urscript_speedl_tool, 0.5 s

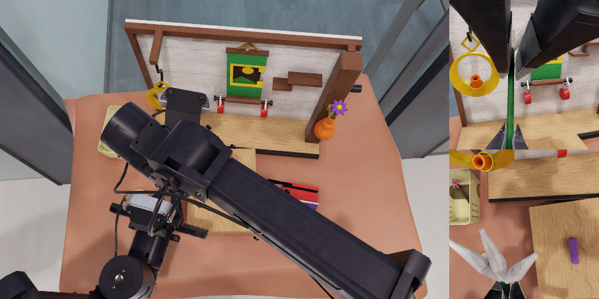R -82 584 220, -10 89 44, 98 17 -12, 9. L -94 627 189, 27 0 96, 96 0 -27, 4. Camera 813, -1 93 37, 100 1 0

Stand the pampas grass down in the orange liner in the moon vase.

speedl(in_tool([-0.001, 0.000, 0.001, 0.00, 0.00, 0.00]), a=5) # right
rq_move(255) # right
speedl(in_tool([0.001, 0.002, -0.001, 0.00, 0.00, 0.00]), a=5) # left
rq_move(255) # left
